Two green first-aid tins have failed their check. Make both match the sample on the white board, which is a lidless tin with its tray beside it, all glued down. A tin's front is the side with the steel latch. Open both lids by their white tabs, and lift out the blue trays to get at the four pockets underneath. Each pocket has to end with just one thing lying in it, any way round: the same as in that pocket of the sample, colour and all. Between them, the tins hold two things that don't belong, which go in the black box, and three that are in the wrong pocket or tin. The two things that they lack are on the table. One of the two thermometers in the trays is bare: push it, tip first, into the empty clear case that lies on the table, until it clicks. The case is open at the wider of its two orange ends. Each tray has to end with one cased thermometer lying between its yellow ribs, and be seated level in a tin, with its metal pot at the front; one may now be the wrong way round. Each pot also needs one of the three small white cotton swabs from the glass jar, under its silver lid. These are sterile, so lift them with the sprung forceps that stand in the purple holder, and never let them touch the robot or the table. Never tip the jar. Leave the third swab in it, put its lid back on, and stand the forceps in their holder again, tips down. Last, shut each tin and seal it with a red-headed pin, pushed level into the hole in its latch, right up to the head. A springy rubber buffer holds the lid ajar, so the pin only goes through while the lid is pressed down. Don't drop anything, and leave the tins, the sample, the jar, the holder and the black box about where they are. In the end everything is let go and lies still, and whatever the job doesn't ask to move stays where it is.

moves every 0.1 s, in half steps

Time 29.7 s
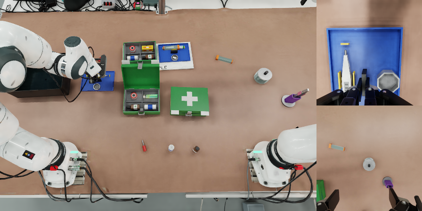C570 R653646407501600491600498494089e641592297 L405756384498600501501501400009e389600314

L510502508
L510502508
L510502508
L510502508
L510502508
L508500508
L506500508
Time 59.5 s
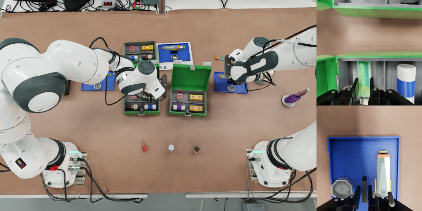C570 R608756380499600500508500600018e624599311 L486757358500600507499507400023e415609311

R500468500500500500519 L500464496
R498448500500500500519 L500446496
R498432498500502500506 L496430496
R474418480 L492412496
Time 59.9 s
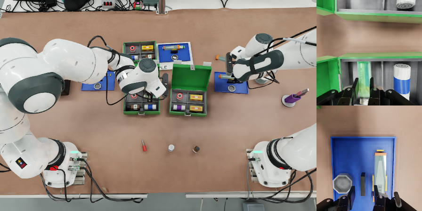C570 R609751381500600500507500600037e626597308 L487754357499600506498506400023e414608310

R452410462498504500500 L492398494
R414420432 L450396500
R386432410496502502500 L408400506
R368446398 L352418514
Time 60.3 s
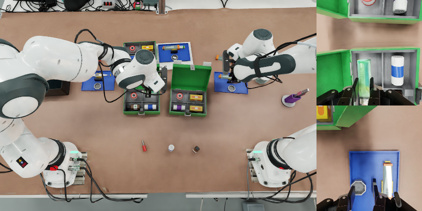C570 R598738373500600499508501600037e630592295 L483741359500600505498505400023e406601304

R364454392494502502500 L316434518502498498490
R366458396 L298442516502496498490
R370460398494502500500 L298446514
R368478400494502500500 L302452514504496498490
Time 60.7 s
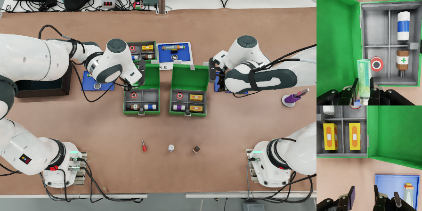C570 R578732358500600497507503600037e631590287 L456734364499600503499503400023e393593296

R364494398494504502500 L310456512504496498490
R362510400494504502500 L312466512504496496490
R358520400492506502500 L314474512502496496490
R382538422490506502500 L316480512
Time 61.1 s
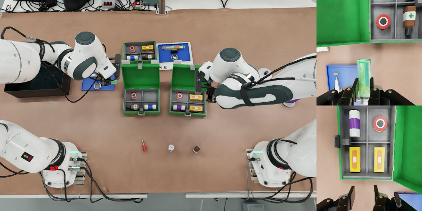C570 R562732343501600497506503600037e628590284 L428730369499600502500502400023e382590288

R404556446490506502500 L318482514
R432562476492506504500 L322484514504496496490
R448562496494506504500 L324484514
R458552502494508504500 L324484514504496498490
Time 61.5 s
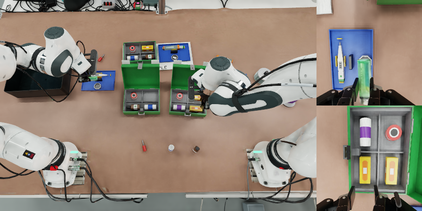C570 R556737338501600496505504600037e624591287 L404730373500600501502501400022e376589284

R460540502494508504500 L324484516
R462528502494506504500 L322484516
R464522500496506504500 L322484516502500502490
R464518500496506506500 L324484518
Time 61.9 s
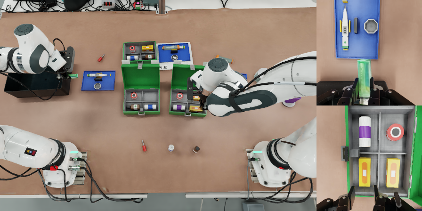C570 R556740338502600495506505600037e621592289 L374729376502600501504501400022e370589283

R464516500496506506500 L324482524500500504490
R466516500496506504500 L322486528
R466516500496506504500 L318492532498498506490
R466516498496506504500 L330528532496498506490
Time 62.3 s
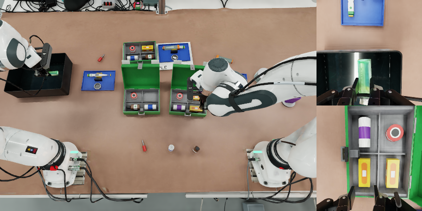C570 R556740338502600495506505600037e621592289 L347726380502600502504502400022e367589286

R466516500496506504500 L342562532496498506490
R466516500496506504500 L394612526496498504490
R466516500496506504500 L434650522496500506490
R466516500496506504500 L466652516496500508490
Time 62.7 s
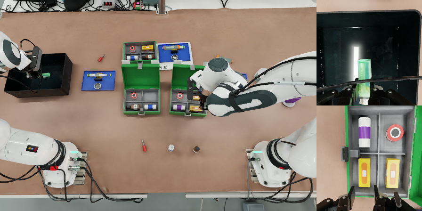C570 R556740338502600495506505600037e621592289 L333737382504600501505501400022e368592300

R466516500496506504500 L480638510496500510490
R470516498496506504500 L484596510498500508490
R476516496 L484558512
R486510496 L484526512
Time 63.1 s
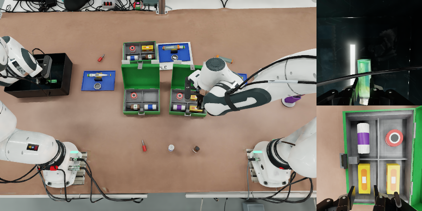C570 R552742339500600493508507599037e619593292 L332756382501600498504498400022e371601318

R492504496 L484508510506498502490
R496498496 L486500508506498502490
R496496496 L488500506506498502490
R496496496 L488500504
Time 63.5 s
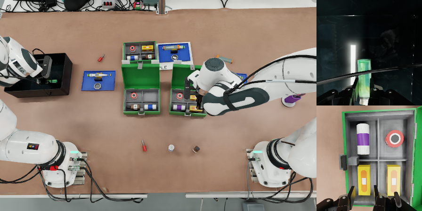C570 R552743339500600493509507599037e618593292 L332758383502600498505498400022e371602320

R496496496 L488500504
R498496496 L488500504504500504490
R498496496 L488500504504500504490
R498498496 L488500504504500506490
R498498496 L488500504504500506490
R498498496 L488500504504500506490
R498498496 L488500504504500504490
R498498496 L488500504
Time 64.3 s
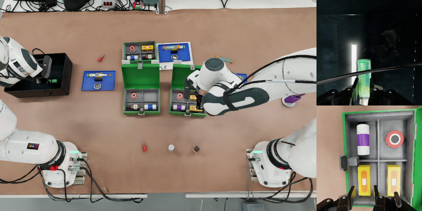C570 R552743339500600493509507599037e618593292 L331758383502600499505499400022e370602320

R498498496 L492500500
R500498496 L492500500
L492500500
L492500500
L492500500
R504498500 L492500500
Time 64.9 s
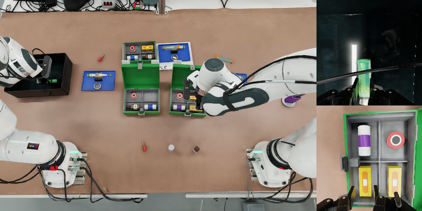C570 R551742338500600493509507599037e617593292 L331758383501600499505499400022e370602320

R504498500 L496500500502498504514
R504498500 L502502500500498502512
R504498500 L506502496500500502512
R504498500 L506502496500498500507
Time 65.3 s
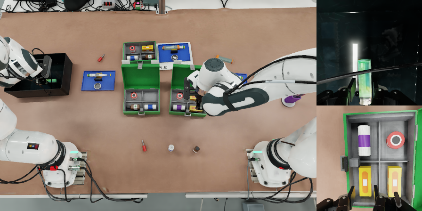C570 R551742338500600493509507599037e617593292 L331758384500600500504500400035e370603320

R504498500 L506500496
R504498500 L506498494
R504498500 L506498496
R504498500 L506498496
R504498500 L506498496
R504498500 L504498496
R504498500 L504498496
R504498500 L504498496
R504498500 L504498496
L506498496
L506498496
L504498496
L504498494
L504498494
L504498494
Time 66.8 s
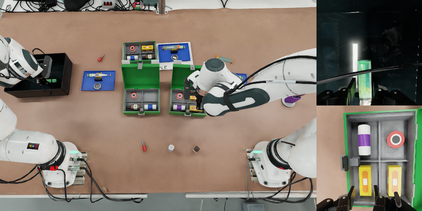C570 R551742338499600493509507599037e618593292 L331758384500600500505500400035e370603321

L504496496
L504496496
L504496496
L504496496
L504496496
L504496498
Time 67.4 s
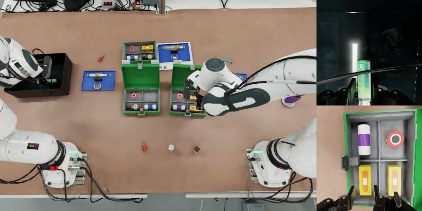C570 R552742338499600493509507599037e618593292 L331759384500600500505500400035e370603321

L504496498
L504496500
L502496500
R498506498 L502494500
R498512498 L502494500
R498518496 L502494500
R498524496 L502494500
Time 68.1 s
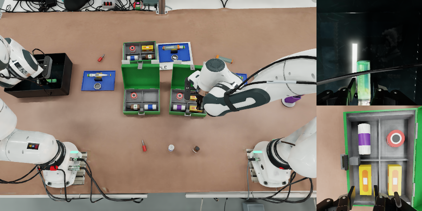C570 R552743338499600493509507599037e618593292 L331759383500600500506500400035e370603321

R496524496 L502494500
R494528498 L502494500
R492530498 L502494500
R490534498 L502496498
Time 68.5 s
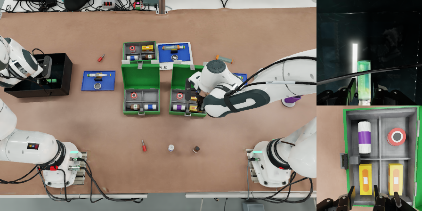C570 R553744338499600494509507599037e618593292 L331758384500600500506500400035e370603321

R490538498 L502498498
R490536498
R490536498
R490536500
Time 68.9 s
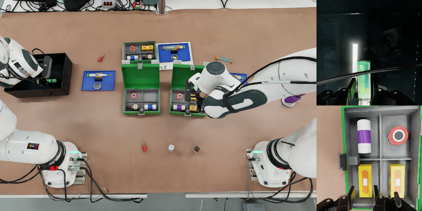C570 R553746337499600493509507599037e616594294 L331758384501600500506500400035e370602320

R490536500
R490538500
R490534500
R490536500
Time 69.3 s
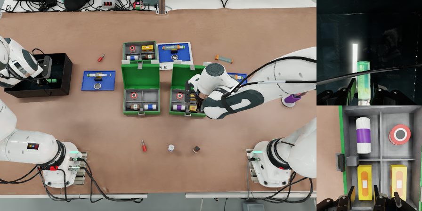C570 R553749337499600493509507599037e614595295 L331758383501600500506500400035e370602320

R488536500
R488538500
R488538500
R488536500
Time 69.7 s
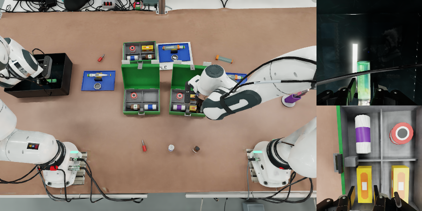C570 R553752337499600493510507599037e613596297 L331758383501600500506500400035e370602320

R488530502
R488524502
R486520502
R486518502
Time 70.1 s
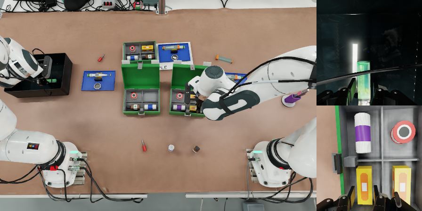C570 R553753337499600493510507599037e612597298 L331758383501600500506500400035e370602320

R486516502
R486516502
R486516502
R486516502
R486518502
R486518502
R488516502
R488512502
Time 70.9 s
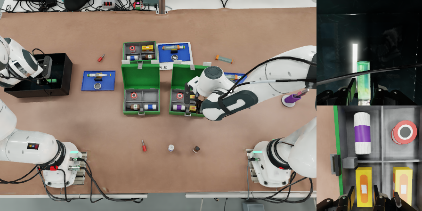C570 R553754337499600493510507599037e611597298 L331758383501600500505500400035e370602320

R488508502
R490506502
R490504502
R490504502
R490504502
R490506502
R492506502500498500462
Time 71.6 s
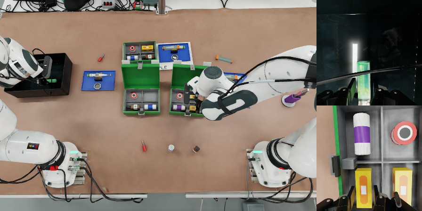C570 R553755337499600493510507599037e611598299 L331758383501600500505500400035e370602320

R492506500500498500462
R492506500500498500463
R492506500500498500472
R492506500500498500472
R492506500500498500472
R492506502
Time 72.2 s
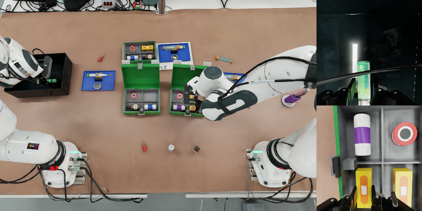C570 R552755337499600493509507599028e610598299 L331758383501600500506500400035e370602320

R494506502
R496506502
R498506502
R498506502
R498506502
R498506502
R498506502
R500506500
R500506500
R500506500
R500506500
R500506500
R500488502 L500482500
